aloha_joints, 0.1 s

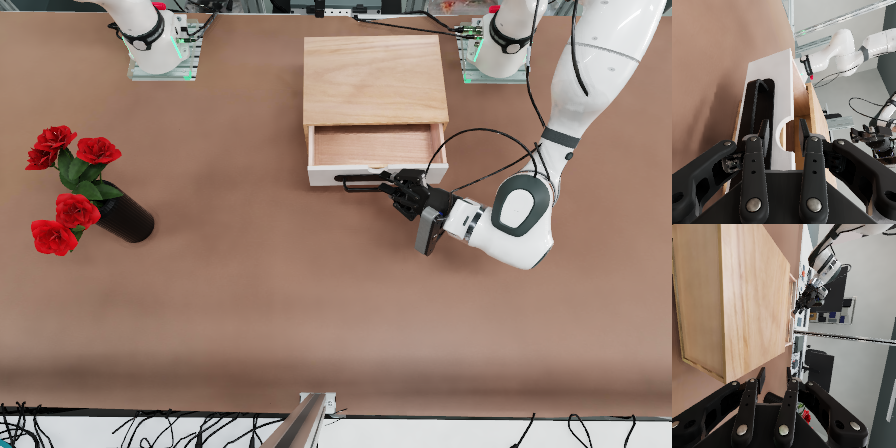R joints 58 10 48 -121 -65 90 38, 121 -6 313, 89 0 -46, 46 6 89, 38. L joints 1 43 -17 -91 -56 90 61, 506 147 202, -54 -80 -24, -38 -2 93, 35. Camera 894 47 1022, -33 -1 -94, -1 100 -1
[0.020, 0.759, -0.289, -1.584, -0.980, 1.578, 1.057, 0.39, 1.012, 0.177, 0.832, -2.104, -1.133, 1.567, 0.668, 0.43]

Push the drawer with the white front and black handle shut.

[0.022, 0.767, -0.292, -1.577, -0.982, 1.575, 1.059, 0.40, 1.068, 0.203, 0.858, -2.133, -1.229, 1.584, 0.725, 0.36]
